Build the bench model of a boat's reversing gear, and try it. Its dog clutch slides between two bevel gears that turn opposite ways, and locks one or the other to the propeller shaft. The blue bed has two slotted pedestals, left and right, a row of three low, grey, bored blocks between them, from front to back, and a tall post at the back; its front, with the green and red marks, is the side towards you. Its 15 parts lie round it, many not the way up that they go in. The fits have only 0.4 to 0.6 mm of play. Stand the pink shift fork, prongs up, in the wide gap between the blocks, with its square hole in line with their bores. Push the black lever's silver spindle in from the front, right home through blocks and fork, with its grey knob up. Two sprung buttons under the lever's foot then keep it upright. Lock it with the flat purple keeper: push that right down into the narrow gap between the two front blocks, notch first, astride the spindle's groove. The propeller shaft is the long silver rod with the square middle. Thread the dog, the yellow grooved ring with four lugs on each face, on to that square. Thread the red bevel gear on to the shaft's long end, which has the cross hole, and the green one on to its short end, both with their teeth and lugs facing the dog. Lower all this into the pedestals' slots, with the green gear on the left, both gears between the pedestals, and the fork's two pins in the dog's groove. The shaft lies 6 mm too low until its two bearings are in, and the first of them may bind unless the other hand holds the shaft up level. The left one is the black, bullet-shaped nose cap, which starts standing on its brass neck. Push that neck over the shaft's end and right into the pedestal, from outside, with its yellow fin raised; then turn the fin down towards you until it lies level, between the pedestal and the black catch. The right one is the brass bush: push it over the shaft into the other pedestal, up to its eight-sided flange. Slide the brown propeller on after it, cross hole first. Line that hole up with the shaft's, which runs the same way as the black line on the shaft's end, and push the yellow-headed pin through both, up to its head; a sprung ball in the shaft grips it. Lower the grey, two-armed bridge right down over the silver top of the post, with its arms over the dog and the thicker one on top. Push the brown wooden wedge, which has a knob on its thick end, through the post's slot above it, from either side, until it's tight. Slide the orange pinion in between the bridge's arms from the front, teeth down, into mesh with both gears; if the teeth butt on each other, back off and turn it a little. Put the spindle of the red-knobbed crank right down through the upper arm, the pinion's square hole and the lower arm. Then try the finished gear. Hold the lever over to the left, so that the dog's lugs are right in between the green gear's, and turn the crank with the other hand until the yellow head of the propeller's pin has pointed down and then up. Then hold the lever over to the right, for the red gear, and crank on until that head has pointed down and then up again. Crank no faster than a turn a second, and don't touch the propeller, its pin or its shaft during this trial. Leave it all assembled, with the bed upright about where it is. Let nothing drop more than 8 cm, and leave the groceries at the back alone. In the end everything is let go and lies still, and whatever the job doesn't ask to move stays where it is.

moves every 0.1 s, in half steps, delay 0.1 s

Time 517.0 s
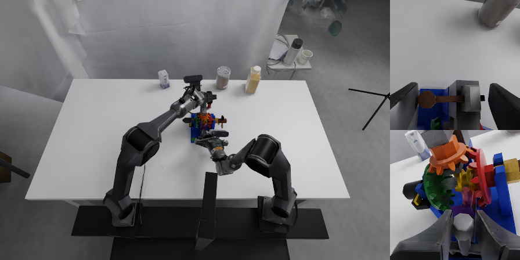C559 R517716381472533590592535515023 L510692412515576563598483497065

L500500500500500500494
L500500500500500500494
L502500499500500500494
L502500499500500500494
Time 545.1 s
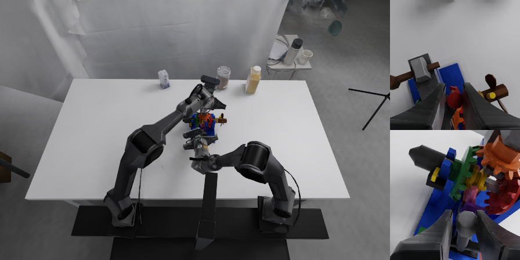C559 R511716380500545589592466517023 L521689401521582553593500463014

L491498509
L491498509
L493498508
L492498506
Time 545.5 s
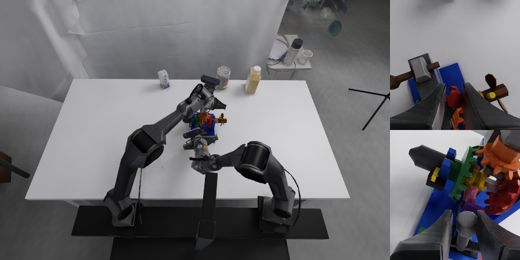C559 R511716380500545589592466517023 L521689401521583552593500463014

L494498505
L495498504
L495498504
L497498503
L497498503
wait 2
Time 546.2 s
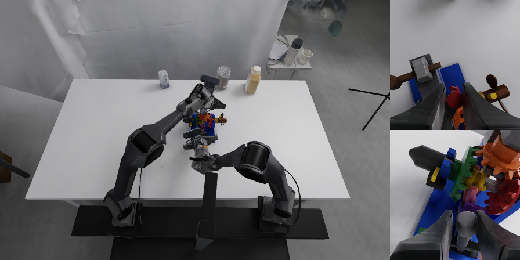C559 R511716380500545589592466517023 L521689402521583552593500463014

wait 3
R503498503501500506500
R508496503499500512500
R512496503500500520500
R516494501501500526500
R520496500500502529500
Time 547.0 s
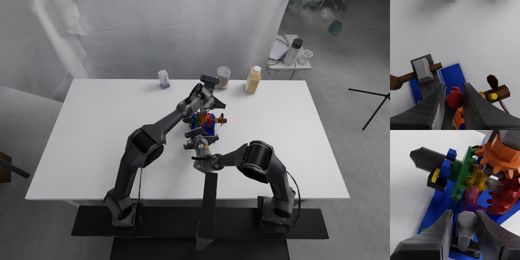C559 R511716380494546589595474519023 L521689402521583552593500463014

R522496501501504530500
R525496502501506530500
R528498504501506530500
R531496505503506530500
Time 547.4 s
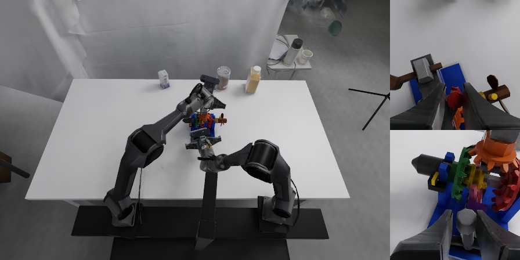C559 R511715379485545588597491521023 L521689402521583552593500463014

R534494506503508531500
R535492508505508531500
R534490511505508531500
R534492513505508531500
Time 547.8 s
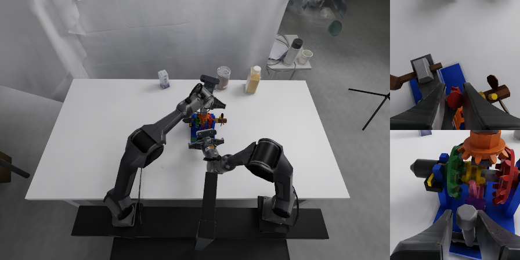C559 R513716378479543588598506521023 L521689402521583552593500463014

R534496513507508530500
R532494512507508521500
R531498510505508520500
R535504510505508520500
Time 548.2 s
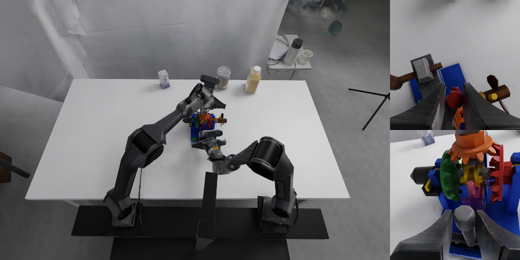C559 R514715378472539588595522521023 L521689402521583552593500463014

R534504511503510516500
R534504511504510514500
R533506509503510512500
R531504510503510507500
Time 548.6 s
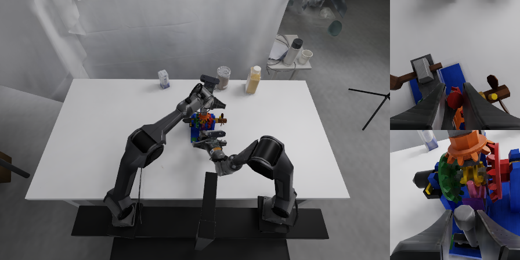C559 R514715378468536587593531521023 L521689402521583552593500463014

R529502511503510503500
R529502511504510500500
R529504511504510498500
R529502511504510498500
R529502511504508498500
R529504511504510498500
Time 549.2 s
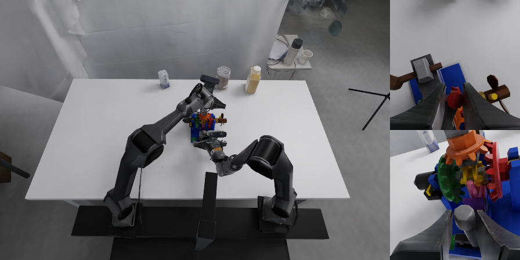C559 R515715378468536588592533521023 L521689402521583552593500463014

R527504510504508498500
R519504507502506499500
R512504503
R508502503
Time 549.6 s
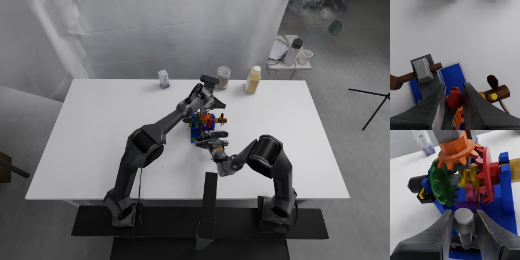C559 R517715379470534589593532519023 L521689402521583552593500463014

R505502502
R504502500
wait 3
L503496497504500498500
L507494492
L510492489505500496500
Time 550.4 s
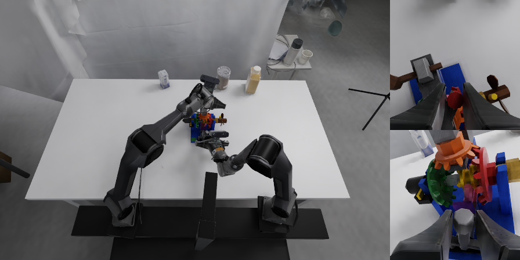C559 R517715379470534589593532519023 L521689402521583553593500464014

L509492485
L510492482
L510492480
L510492478
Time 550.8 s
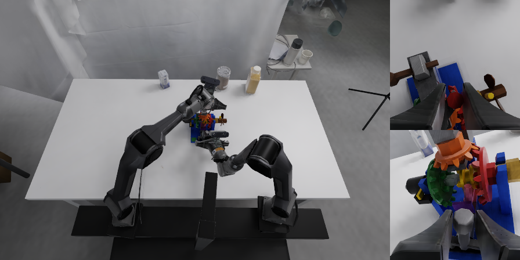C559 R517715379470534589593532519023 L522689400521582553593499464014

L507492481
L504494480
L503494479
L503494477
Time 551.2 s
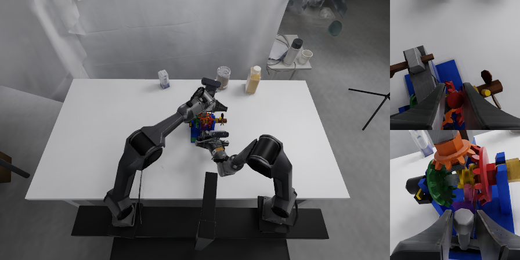C559 R517715379470534589593532519023 L522689397521582554593499464014

L501494478
L500494480
L498494481
L495494480
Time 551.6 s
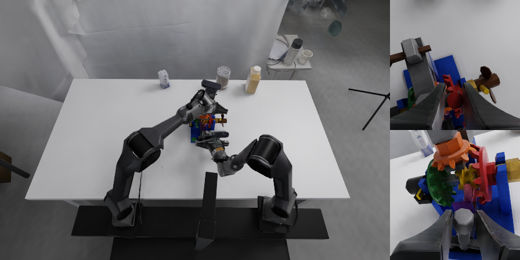C559 R517715379470534589593532519023 L522689395521582553593499464014

L493494479
L491494480
L492494484
L490494487
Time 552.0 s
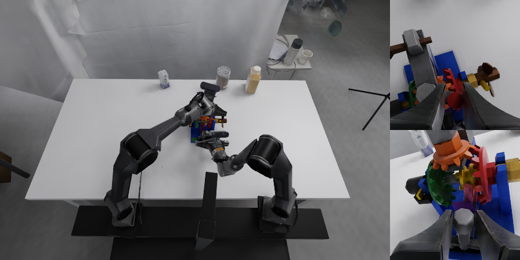C559 R517715379470534589593532519023 L521689392521582553593499464014

L487494491
L483494492502498499500
L480494494
L480494494
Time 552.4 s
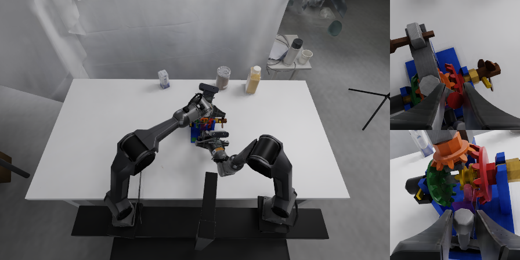C559 R517715379470534589593532519023 L519689391521582553593499464014

L480494496
L479494497
L477494497
L474496496
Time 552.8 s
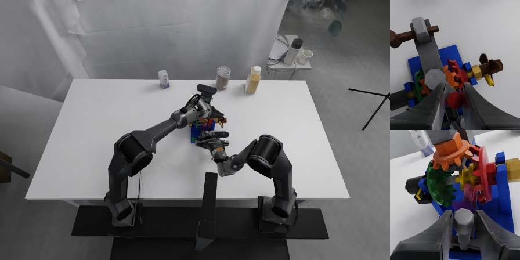C559 R517715379470534589593532519023 L517689389521582553593499464014

L475496498502500499500
L479496498
L481496502
L480496505
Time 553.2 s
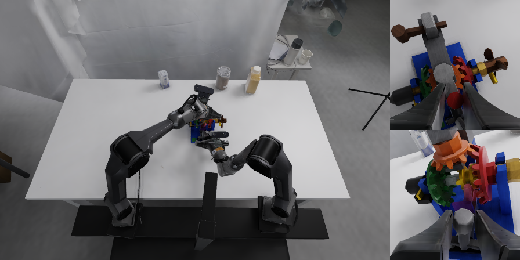C559 R517715379470534589593532519023 L515689389521582553594498465014

L477496506
L475496507
L476496509
L475496514
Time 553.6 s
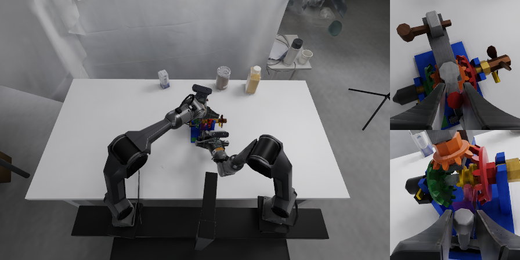C559 R517715379470534589593532519023 L513689389522582553593498464014

L477496517
L478496519
L480494523
L480496523
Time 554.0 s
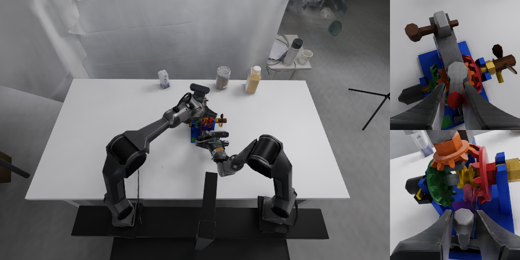C559 R517715379470534589593532519023 L511689390522582552593498464014

L500500500500500500500
L500500500
hold
hold
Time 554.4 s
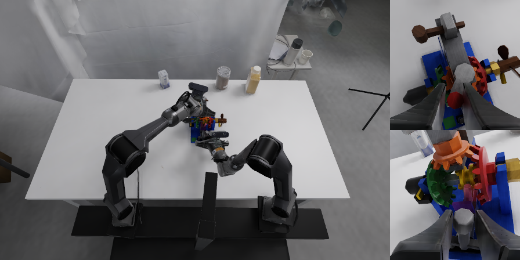C559 R517715379470534589593532519023 L510689391521583552593498465014

L498500505
L496500511503502503500
L492500517505502502500
L492500517
L490500522
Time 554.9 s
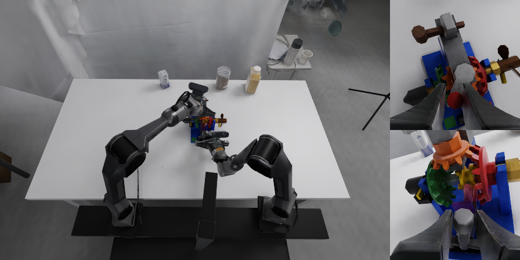C559 R517715379470534589593532519023 L510689391521583552593499464014

L492500526
L492500530
L496500528
L499502527502500499500
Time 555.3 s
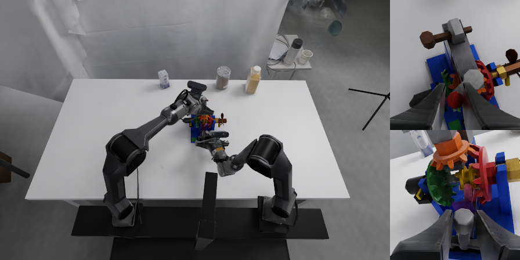C559 R517715379470534589593532519023 L508689394521582553593500464014

L500502524
L500504524500500500500
L501504522
L503504521
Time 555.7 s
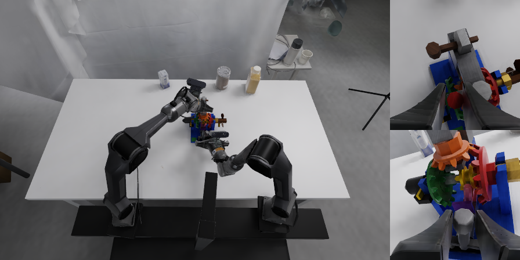C559 R517715379470534589593532519023 L507689398520582553593500464014

L507504519
L507504519
L508504518
L508504516
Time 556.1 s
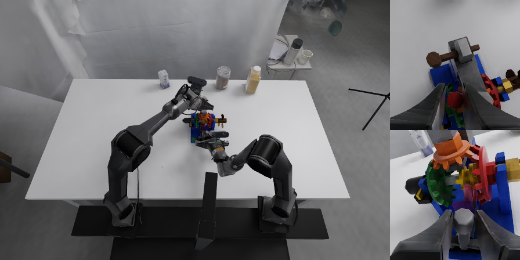C559 R517715379470534589593532519023 L509689401520582553593500464014

L510504513
L513504509
L517504508
L520504506
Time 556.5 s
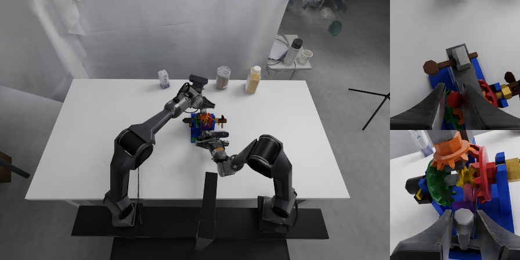C559 R517715379470534589593532519023 L510689402520582553594499465014

L520504506
L520504504500502500500
L521504503
L523504503
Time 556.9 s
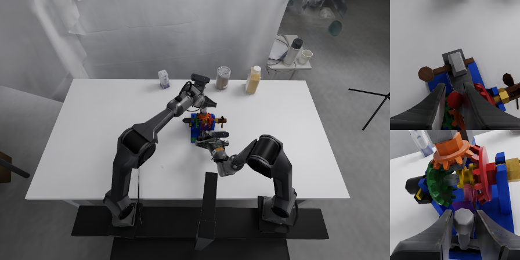C559 R517715379470534589593532519023 L512689404520583553594500465014

L526502504501502502500
L528502503
L526502499
L526502495
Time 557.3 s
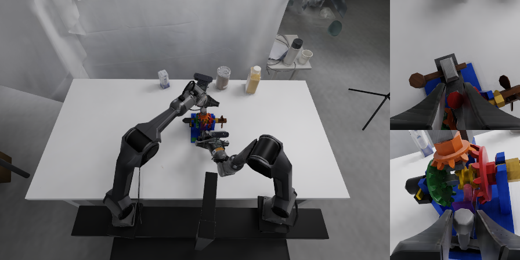C559 R517715379470534589593532519023 L514689404520583552593500465014

L526502495
L529504491
L526502490
L527502487
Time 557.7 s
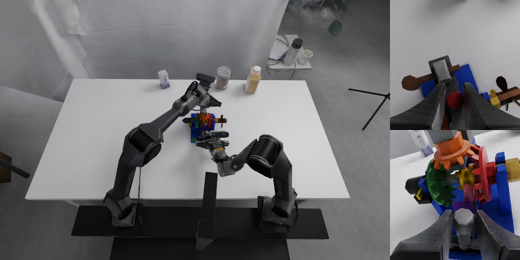C559 R517715379470534589593532519023 L516689404519583553594501465014

L526504484
L524502480
L525502478
L524504476
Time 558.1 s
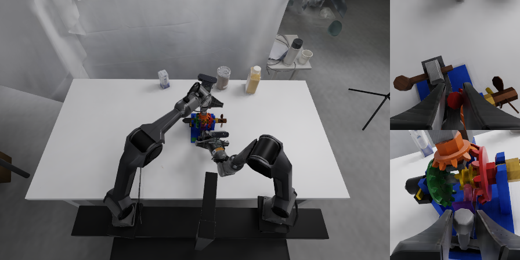C559 R517715379470534589593532519023 L518689403519582553594501465014

L523502474
L500500500500500500500
L500500500
hold
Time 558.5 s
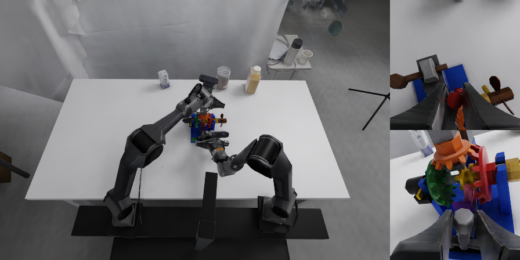C559 R517715379470534589593532519023 L519689402519582554594501465014

hold
L506498495
L509498491499502498500
L512496488498502496500
L517496484
L518494483500504496500
L519494478
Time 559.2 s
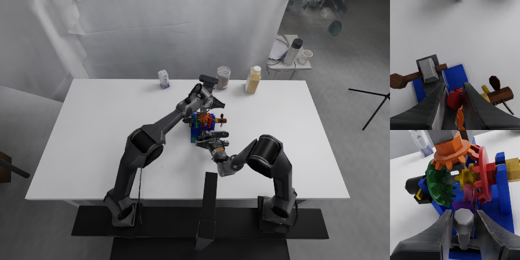C559 R517715379470534589593532519023 L520689402519582553594501465014

L521494475
L522494470501504497500
L520494471
L515494471
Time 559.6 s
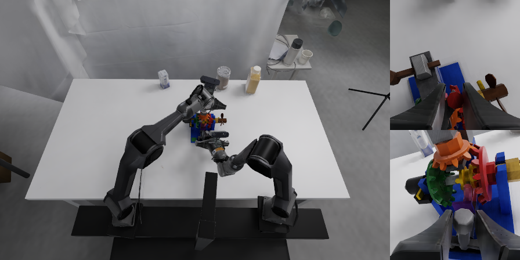C559 R517715379470534589593532519023 L521689400520582553593500464014

L510494473
L508494474
L508494474
L506494475
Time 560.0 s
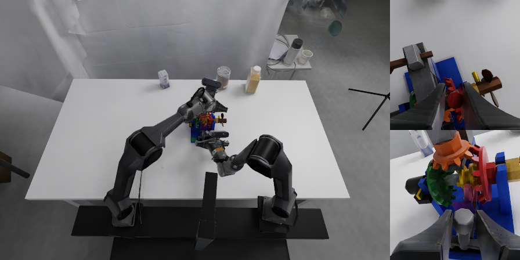C559 R517715379470534589593532519023 L522689397520583553593500464014

L503494477
L501494478
L498494477
L498494477
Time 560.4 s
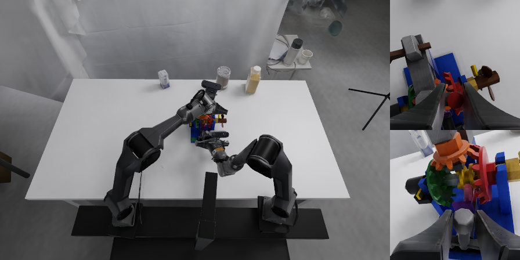C559 R517715379470534589593532519023 L522689394521582553593500464014

L497494479
L493494481
L491494484
L487494486
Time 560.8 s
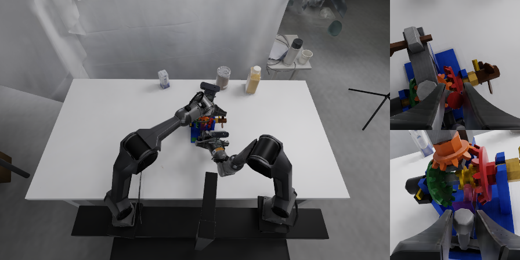C559 R517715379470534589593532519023 L521689392521582553593499464014

L486494489504500500500
L482494490
L483494492
L481494493
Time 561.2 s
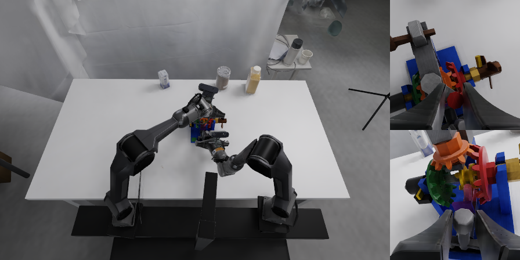C559 R517715379470534589593532519023 L519689390521582553593499464014

L480494494500500500500
L477494493
L477496493
L480496494
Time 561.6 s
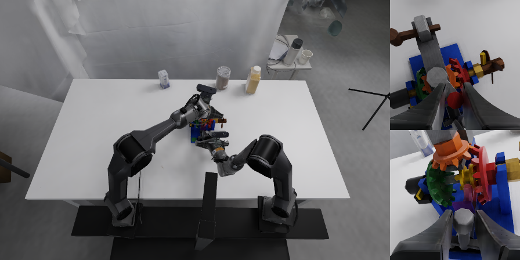C559 R517715379470534589593532519023 L516689389521582553593499464014

L481496498
L480496500
L477496502
L475496503
